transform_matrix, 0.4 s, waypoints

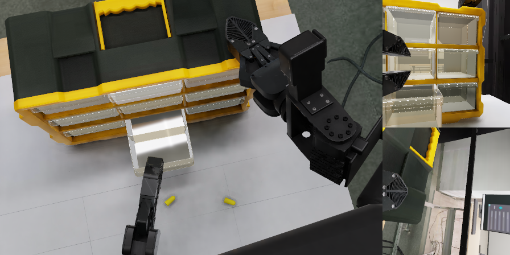R 427 -100 330, 88 26 -39, 28 -96 0, 0. L 272 70 166, 93 -36 -5, -5 1 -100, 25. Camera 153 32 960, 21 -5 -98, -22 -98 0
right matrix: 0.376 0.285 0.882 0.427 0.110 -0.959 0.263 -0.100 0.920 -0.002 -0.392 0.330; gripper: 0.000
left matrix: -0.362 -0.046 0.931 0.272 -0.932 0.012 -0.362 0.070 0.006 -0.999 -0.047 0.166; gripper: 0.025

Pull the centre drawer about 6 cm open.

right matrix: 0.393 0.285 0.874 0.425 0.115 -0.958 0.261 -0.100 0.912 -0.002 -0.410 0.323
left matrix: -0.363 -0.035 0.931 0.350 -0.932 0.011 -0.363 0.070 0.003 -0.999 -0.037 0.196
